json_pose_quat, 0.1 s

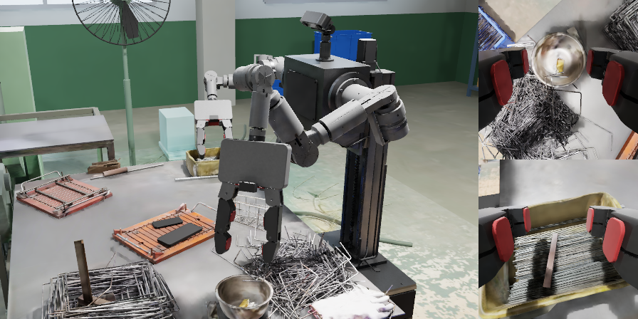R 293 -420 86, 20 74 -64, 97 -26 0, 106. L 532 588 182, 20 24 -95, 74 -67 -2, 106. Camera 949 1676 859, -32 -88 -34, -94 34 0
{"right": {"position": [0.293, -0.420, 0.086], "rotation": [0.259, -0.717, -0.552, -0.338], "gripper": 0.106}, "left": {"position": [0.532, 0.588, 0.182], "rotation": [0.072, -0.904, -0.397, -0.140], "gripper": 0.106}}

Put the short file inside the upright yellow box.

{"right": {"position": [0.292, -0.420, 0.129], "rotation": [0.258, -0.717, -0.553, -0.338]}, "left": {"rotation": [0.072, -0.904, -0.398, -0.140]}}
